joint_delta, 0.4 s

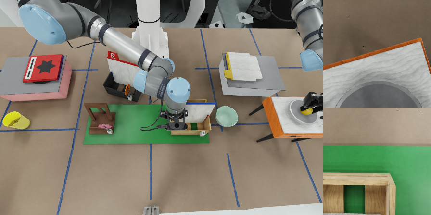R joints 37 -11 37 -76 117 65, 589 110 91, -4 4 -100, -3 -100 -4, 7. L joints -82 -110 -88 -83 -135 7, 629 658 255, 0 0 -100, -35 -94 0, 37. Camera 853 14 801, -42 6 -91, 5 100 4

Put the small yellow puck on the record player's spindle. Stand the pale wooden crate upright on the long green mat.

R500499501502500500517 L501500500499501499516
